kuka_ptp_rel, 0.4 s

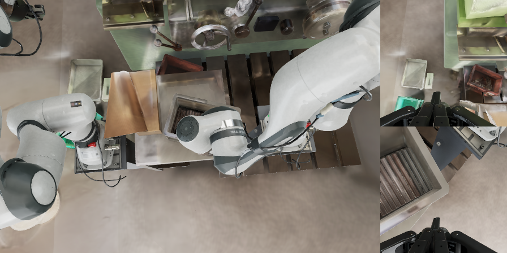R joints 83 -5 23 -147 14 126 144, -136 -94 211, -8 -32 -94, -74 -61 27, 0. L joints 7 -63 5 -164 -2 128 12, 349 484 454, 46 -2 -89, -2 -100 2, 1. Camera -236 16 1126, 23 -1 -97, -9 -100 -1

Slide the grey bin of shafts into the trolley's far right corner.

R: PTP_REL {A1 0.11, A2 2.54, A3 0.96, A4 -1.27, A5 0.49, A6 3.91, A7 0.38}
R: GRIP(0.1)
L: GRIP(0.0)
